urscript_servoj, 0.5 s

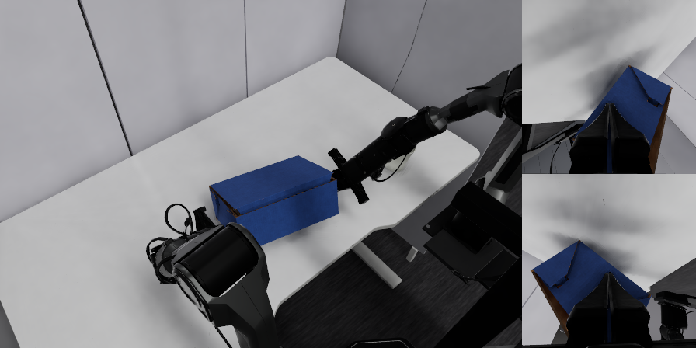R joints 25 93 -34 84 25 41, 266 -86 71, 32 57 -75, -95 16 -29, 0. L joints 6 101 -40 -76 50 -2, 311 173 78, 26 -71 -65, 84 -16 52, 0. Camera -128 424 879, 51 -40 -76, -62 -79 0
servoj([0.4374, 1.6208, -0.5948, 1.4661, 0.4425, 0.7073]) # right
rq_move(255) # right
servoj([0.0961, 1.7667, -0.6996, -1.3270, 0.8644, -0.0272]) # left
rq_move(255) # left

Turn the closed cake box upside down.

servoj([0.2519, 1.4633, -0.5711, 1.4003, 0.7775, 0.4206]) # right
servoj([-0.0976, 1.4491, -0.5147, -1.4420, 0.8499, -0.2574]) # left
